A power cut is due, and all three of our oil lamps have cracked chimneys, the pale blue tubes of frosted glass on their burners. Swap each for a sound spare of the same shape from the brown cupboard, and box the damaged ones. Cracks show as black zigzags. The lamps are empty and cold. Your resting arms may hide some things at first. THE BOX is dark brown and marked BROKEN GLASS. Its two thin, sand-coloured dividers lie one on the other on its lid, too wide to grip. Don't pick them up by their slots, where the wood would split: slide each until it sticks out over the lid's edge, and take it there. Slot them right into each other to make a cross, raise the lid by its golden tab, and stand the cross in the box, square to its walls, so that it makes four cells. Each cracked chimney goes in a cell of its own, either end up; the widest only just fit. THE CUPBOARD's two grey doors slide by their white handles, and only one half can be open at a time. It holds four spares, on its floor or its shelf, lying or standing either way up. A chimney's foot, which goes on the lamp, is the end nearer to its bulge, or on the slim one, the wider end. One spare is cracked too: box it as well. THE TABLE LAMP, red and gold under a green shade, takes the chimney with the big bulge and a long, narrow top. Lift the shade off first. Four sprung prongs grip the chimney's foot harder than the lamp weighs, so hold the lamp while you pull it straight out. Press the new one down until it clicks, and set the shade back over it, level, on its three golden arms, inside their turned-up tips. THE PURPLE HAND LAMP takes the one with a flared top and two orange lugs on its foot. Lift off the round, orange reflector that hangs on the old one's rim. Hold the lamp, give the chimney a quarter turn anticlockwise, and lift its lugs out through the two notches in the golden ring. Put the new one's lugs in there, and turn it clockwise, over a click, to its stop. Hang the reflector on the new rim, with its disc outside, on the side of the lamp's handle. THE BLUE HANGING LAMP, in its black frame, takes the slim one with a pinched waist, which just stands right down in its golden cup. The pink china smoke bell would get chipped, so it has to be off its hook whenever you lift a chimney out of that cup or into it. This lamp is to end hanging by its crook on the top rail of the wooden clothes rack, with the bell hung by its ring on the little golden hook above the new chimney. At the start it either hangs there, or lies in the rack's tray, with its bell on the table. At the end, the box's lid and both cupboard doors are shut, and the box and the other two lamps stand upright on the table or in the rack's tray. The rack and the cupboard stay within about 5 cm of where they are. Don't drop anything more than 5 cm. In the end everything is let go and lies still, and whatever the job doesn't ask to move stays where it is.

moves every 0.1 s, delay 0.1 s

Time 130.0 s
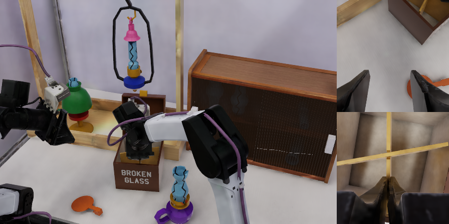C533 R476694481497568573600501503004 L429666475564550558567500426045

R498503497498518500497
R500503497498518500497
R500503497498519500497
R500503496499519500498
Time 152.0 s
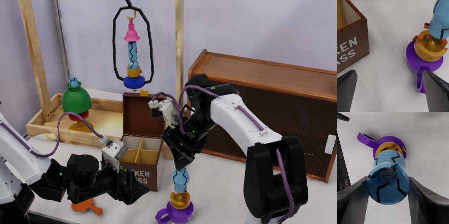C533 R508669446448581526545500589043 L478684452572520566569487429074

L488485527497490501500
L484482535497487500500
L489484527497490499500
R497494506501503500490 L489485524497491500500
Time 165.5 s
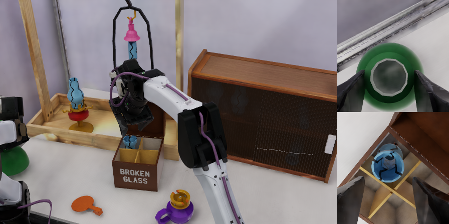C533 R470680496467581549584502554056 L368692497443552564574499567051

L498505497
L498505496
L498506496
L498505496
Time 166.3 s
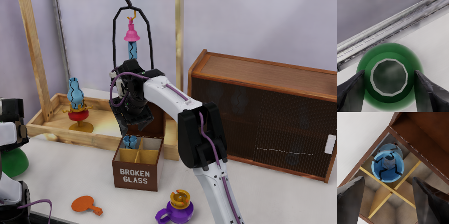C533 R470680496467581549584502554056 L367693496442552563574500568051

hold
L501503500
L503506500
L504509499500500499490
L505511500
L506510501501500498490
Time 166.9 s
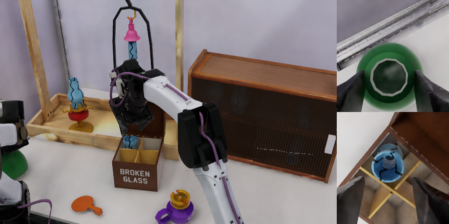C533 R470680496467581549584502554056 L367696495441553561573501568051

L506509502501501497490
L506505503502501497490
L505502503502500497490
L505502503502500497524
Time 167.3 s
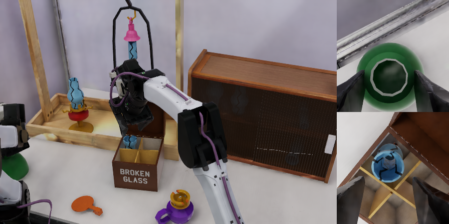C533 R470680496467581549584502554056 L367697495441553561573502568051

L505502502502500497524
L505502502501501497520
L505504501
L505504500
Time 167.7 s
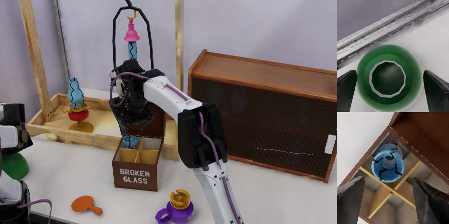C533 R470680496467581549584502554056 L367697495441552562573500569074

L505504500
L505504500
L510495493
L514487486
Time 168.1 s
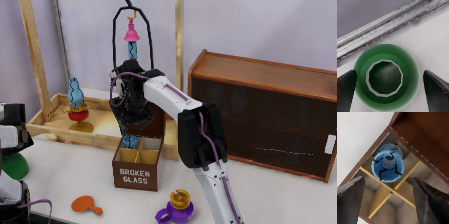C533 R470680496467581549584502554056 L369697495444553563574498567074

L519476478
L518466474
L516465477499498501500
L515469481498498500500
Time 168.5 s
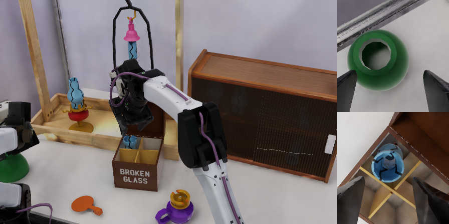C533 R470680496467581549584502554056 L378688491448551568577494563074

L514482498498503499512
L515489514500508498512
L509494517500507499509
L514492529504512498500
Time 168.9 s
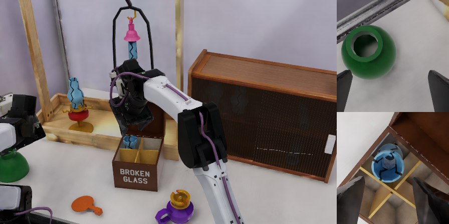C533 R470680496467581549584502554056 L383688492453555569580493559085

L518485539508516498500
L517482539510516499500
L519480544512519500500
L520479548515521501500
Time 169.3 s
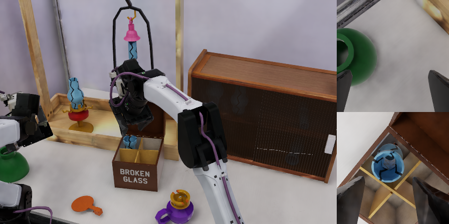C533 R470680496467581549584502554056 L389689502466555577588489547085

L515479540514517502500
L516481542515519503500
L518484542516521504500
L520490545516524505500
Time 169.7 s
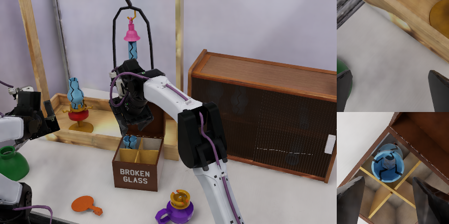C533 R470680496467581549584502554056 L394688513481547586594484529085

L522494544517525506500
L523492543519526507500
L524489543522526507500
L523488541524526508500
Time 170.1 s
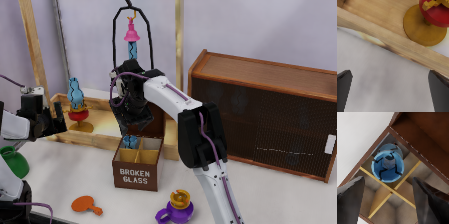C533 R470680496467581549584502554056 L401694523500540592599484507085

L522489537524525508500
L516483528522519507500
L513481524521517507500
L511481521521515506500
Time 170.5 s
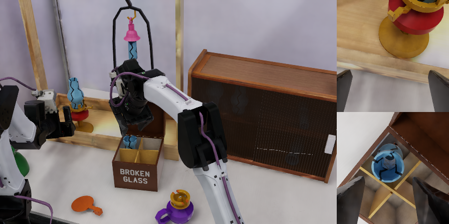C533 R470680496467581549584502554056 L407697530516528594598487487085

L509487520519514507500
L508491516516512506500
L506487514515510506500
L504483513515508506500
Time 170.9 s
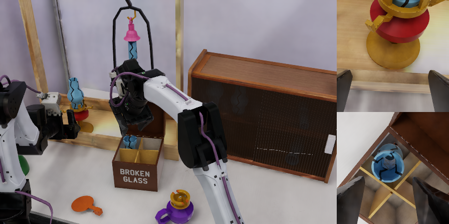C533 R470680496467581549584502554056 L410700533525523594597490476085

L502484513514507505500
L502487513513507505500
L501488513512506505500
L501487513512505505500
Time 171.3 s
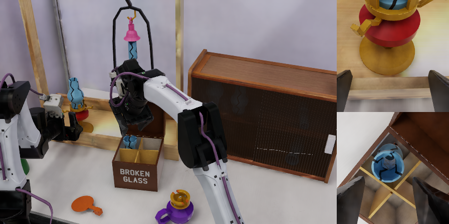C533 R470680496467581549584502554056 L412701534531517594595493470085

L499485512510504505500
L498485511509503504500
L497485510508502504500
L496485510508501503500
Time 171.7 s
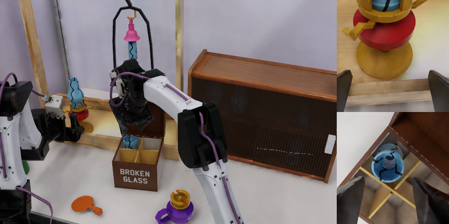C533 R470680496467581549584502554056 L413700535533515593594495467085

L495486509507500503500
L495486509507500503500
L495487508506500503500
L497491505504500502500
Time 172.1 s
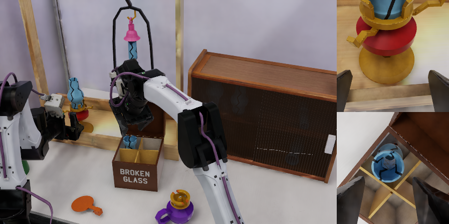C533 R470680496467581549584502554056 L412698537533511594594498467085

L499496502
hold
hold
hold
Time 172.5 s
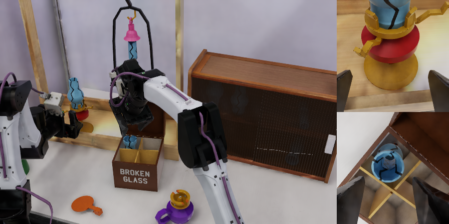C533 R470680496467581549584502554056 L412697537533510594594499467085

L503500505500501500500
L505501509
L508502515
L509507517
L509510518
L510511518497500500500
